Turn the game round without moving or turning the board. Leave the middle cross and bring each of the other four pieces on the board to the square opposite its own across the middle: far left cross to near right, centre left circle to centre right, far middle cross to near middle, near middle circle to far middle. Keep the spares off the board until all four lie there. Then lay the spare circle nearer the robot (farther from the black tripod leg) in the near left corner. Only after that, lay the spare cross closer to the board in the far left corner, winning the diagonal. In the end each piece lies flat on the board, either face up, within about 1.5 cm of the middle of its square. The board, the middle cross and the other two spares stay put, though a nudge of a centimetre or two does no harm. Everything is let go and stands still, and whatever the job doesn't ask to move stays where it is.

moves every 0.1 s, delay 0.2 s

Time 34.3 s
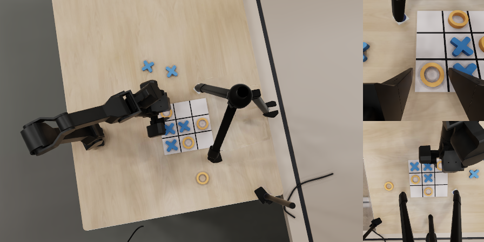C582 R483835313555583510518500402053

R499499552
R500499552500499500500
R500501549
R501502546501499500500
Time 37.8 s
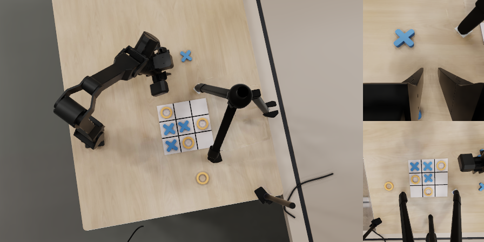C582 R487836344554583511521500402021

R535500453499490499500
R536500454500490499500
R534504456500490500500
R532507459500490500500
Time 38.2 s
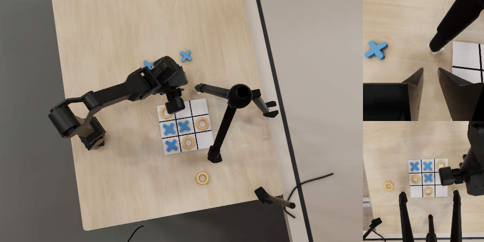C582 R500834326553583517532499405021

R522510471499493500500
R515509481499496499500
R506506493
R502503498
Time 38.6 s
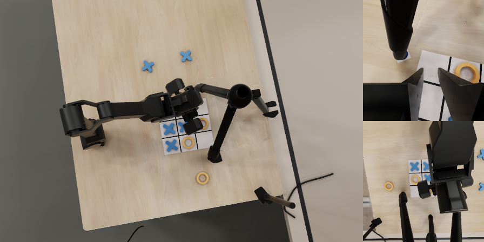C582 R509838314551583522541500409021

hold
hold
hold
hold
